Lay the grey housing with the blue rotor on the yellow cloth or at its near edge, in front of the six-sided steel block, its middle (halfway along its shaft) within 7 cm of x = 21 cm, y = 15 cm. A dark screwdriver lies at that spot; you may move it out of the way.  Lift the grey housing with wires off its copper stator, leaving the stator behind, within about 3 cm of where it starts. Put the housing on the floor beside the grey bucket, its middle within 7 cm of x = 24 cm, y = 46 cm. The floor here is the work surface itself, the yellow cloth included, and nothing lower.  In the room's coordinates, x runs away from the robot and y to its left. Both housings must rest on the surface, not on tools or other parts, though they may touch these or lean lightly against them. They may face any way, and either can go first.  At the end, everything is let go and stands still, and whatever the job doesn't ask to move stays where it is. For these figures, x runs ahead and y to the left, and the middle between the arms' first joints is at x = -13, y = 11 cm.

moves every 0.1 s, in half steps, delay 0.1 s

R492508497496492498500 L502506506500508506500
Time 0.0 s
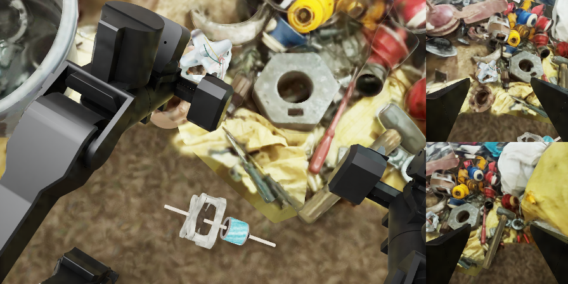C573 R561624275536563569588501452086 L487630315537567564587499451086

R484514495492484497500 L503514514499514512500
R463532487484462493500 L506530531498532524500
R443548482479444490500 L509542543495548536500
R430562477473430488500 L508554555495560546500
R424568474469424488500 L512560559494568550500
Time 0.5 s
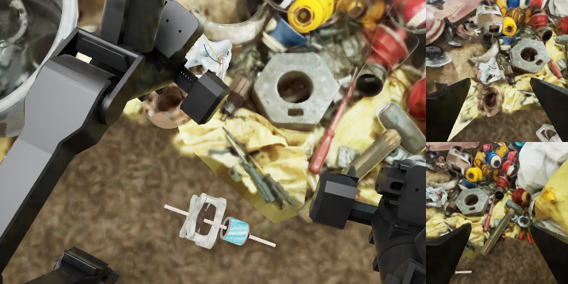C573 R552631273519570569598493481086 L488637322539576553571512431086

R420570470467422486500 L512564561494570552500
R420570470467420486500 L512562561494570552500
R422570470467420486500 L509562563494570552500
R424570468467420486500 L507562563494570552500
R424570470467420486500 L506556559496564548500
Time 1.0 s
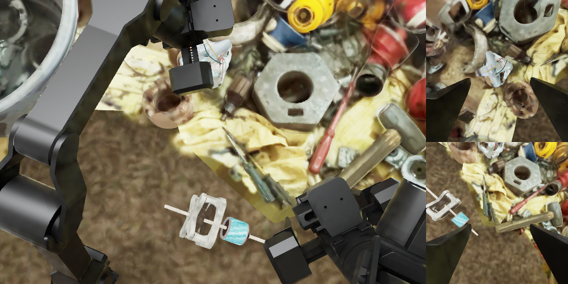C573 R531650264483588544581487557086 L491655338524594524502524403086

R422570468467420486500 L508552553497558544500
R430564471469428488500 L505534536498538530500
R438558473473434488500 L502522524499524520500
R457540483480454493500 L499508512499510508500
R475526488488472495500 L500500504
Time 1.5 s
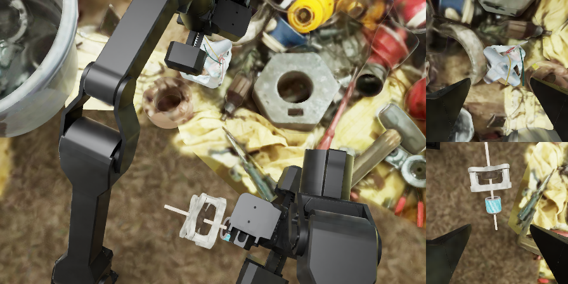C573 R514664258476597508533501594086 L492664346508598516466518408086

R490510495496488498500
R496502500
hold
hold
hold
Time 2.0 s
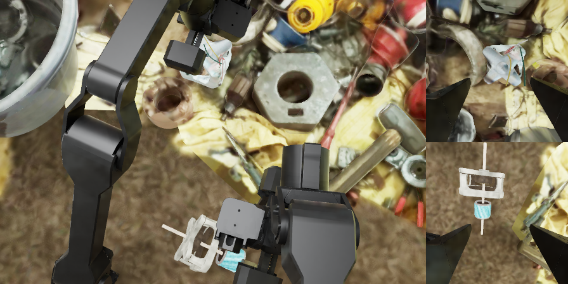C573 R513666257477597505529502596086 L492664346508598516466518408086

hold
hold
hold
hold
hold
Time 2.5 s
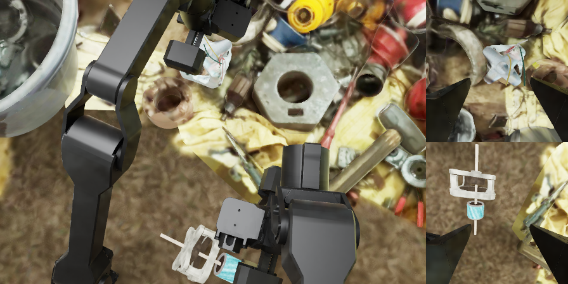C573 R513666257477597505529502596086 L492664346508598516466518408086

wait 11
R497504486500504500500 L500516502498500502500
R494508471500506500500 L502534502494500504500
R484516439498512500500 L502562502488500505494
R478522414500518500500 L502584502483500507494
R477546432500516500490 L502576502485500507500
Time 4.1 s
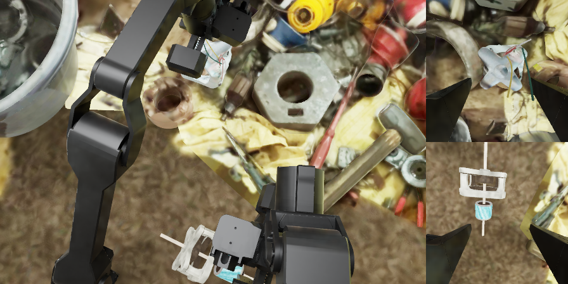C573 R511667249478597506535502594086 L492672346506599511466512407080

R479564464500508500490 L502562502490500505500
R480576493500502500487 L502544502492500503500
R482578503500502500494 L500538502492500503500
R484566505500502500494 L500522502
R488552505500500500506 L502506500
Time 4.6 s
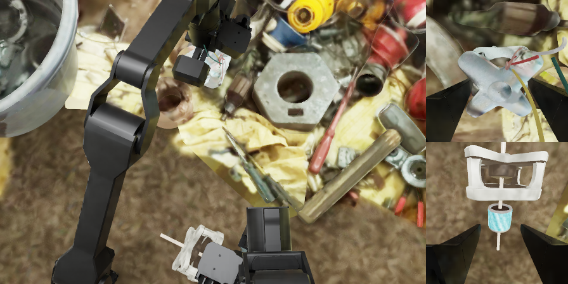C573 R506683242478597508540502592064 L492685347502600502465502406079

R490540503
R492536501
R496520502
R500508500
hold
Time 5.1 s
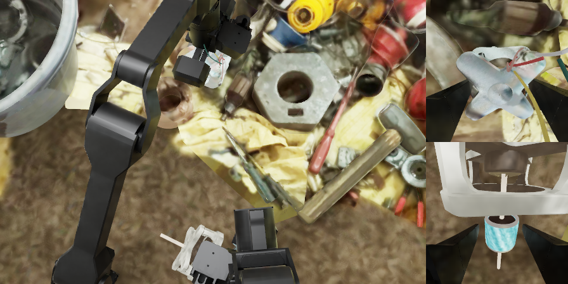C573 R504692243478597508540502592064 L492686347502600502465502406079

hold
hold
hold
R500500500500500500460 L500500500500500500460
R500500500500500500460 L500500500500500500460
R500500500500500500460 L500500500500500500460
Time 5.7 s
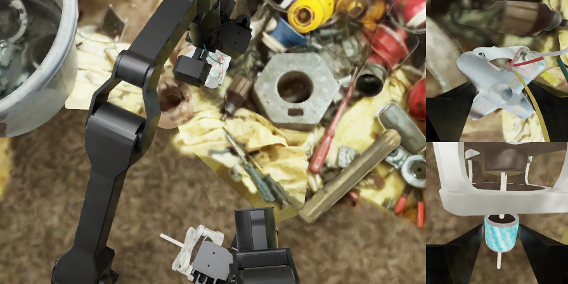C573 R504692243478597507540502592045 L492686347502600502465502406054

R500500500500500500462 L500500500500500500460
R500500500500500500462 L500502500500500500469
R500500500500500500462 L500502500500500500471
L498500500500500500471
L500500500500500500471
R500490502 L500488500502500498490
R500480504 L496474500506500496490
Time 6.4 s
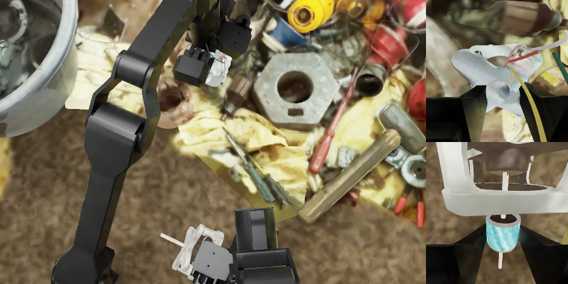C573 R504692243479597507540502592039 L492685347502600502465502406030

R499458508 L494446500510500495490
R497442512 L492422501514500495490
R497448510 L494432502512500495490
R500464506 L496452502510500497490
R500482504 L498478502
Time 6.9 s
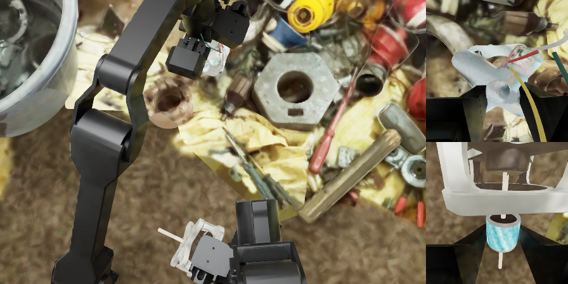C573 R504682244479598507540503592039 L491672347506599511466512407030

R498492504 L500492500
hold
hold
L498496502
L498496502
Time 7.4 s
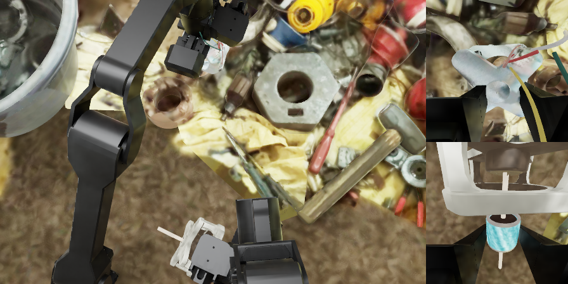C573 R504681245479598507540502591039 L491671347506599511466513407030

hold
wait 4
R499500514500506500490 L486502503498496500490
R500500530500512500490 L468502504496492500490
R499500568500528500490 L427506509492480501490
R499500598500540500490 L395512514490470503490
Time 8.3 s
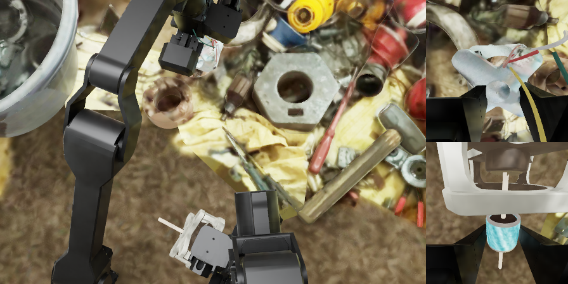C573 R504681251479598508547503588039 L485671348505599510471511405030

R497498624500550500490 L373520503490464503490
R496498632500554500490 L366528490490464501490
R497514620500548498490 L393554478492474501490
R499530602500544500490 L426570473494484502490
R500544554500524500490 L467572482496494502490
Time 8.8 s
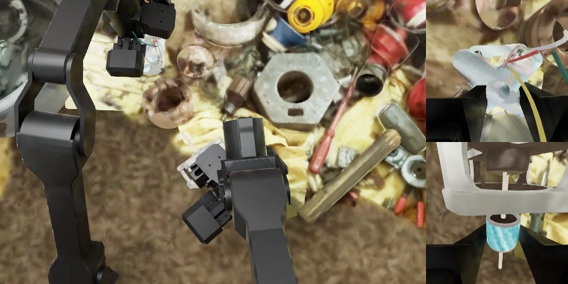C573 R503684280486598515580502560039 L457681346501600503497503400030

R501548518500508500490 L490564493
R500540500 L500544500
R500530500 L500534498
R500514500 L500516498
R502506498 L498506498
